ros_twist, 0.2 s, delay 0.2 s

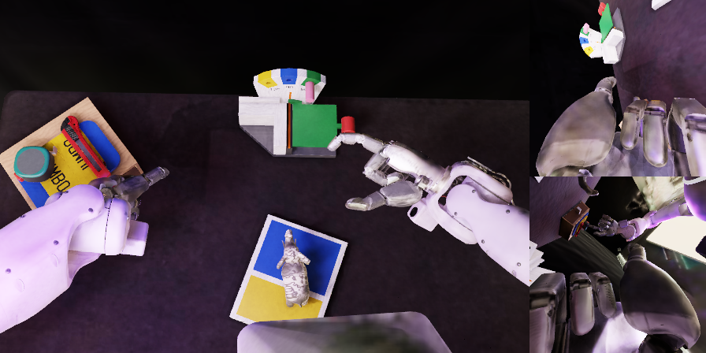R 461 -71 193, -23 96 -18, -97 -22 7, 85, tips -67 -46 200, -68 -144 199, -28 -77 100, -9 -79 93, 10 -87 83. L 480 249 141, 37 -68 -63, 2 68 -73, 57, tips -56 64 199, -56 132 200, -23 75 103, -3 77 97, 16 85 87. Camera 172 64 1050, 33 -1 -95, -2 -100 0

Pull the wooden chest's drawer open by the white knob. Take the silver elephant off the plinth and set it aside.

right_twist: {linear: {x: -0.089, y: 0.048, z: -0.040}, angular: {x: -0.88, y: -0.94, z: 0.55}}
right_gripper: {position: 0.075}
right_thumb: {thumb_x: 0.003, thumb_y: -0.008, thumb_z: 0.001}
right_index: {index_x: 0.005, index_y: 0.009, index_z: 0.001}
right_middle: {middle_x: 0.000, middle_y: 0.000, middle_z: 0.000}
right_ring: {ring_x: 0.000, ring_y: 0.000, ring_z: 0.000}
right_little: {little_x: 0.000, little_y: 0.000, little_z: 0.000}
left_twist: {linear: {x: -0.046, y: 0.187, z: -0.098}, angular: {x: 0.72, y: 0.38, z: 0.96}}
left_gripper: {position: 0.047}
left_thumb: {thumb_x: 0.003, thumb_y: 0.006, thumb_z: -0.001}
left_index: {index_x: 0.003, index_y: -0.008, index_z: -0.001}
left_middle: {middle_x: 0.000, middle_y: 0.000, middle_z: 0.000}
left_ring: {ring_x: 0.000, ring_y: 0.000, ring_z: 0.000}
left_little: {little_x: 0.000, little_y: 0.000, little_z: 0.000}
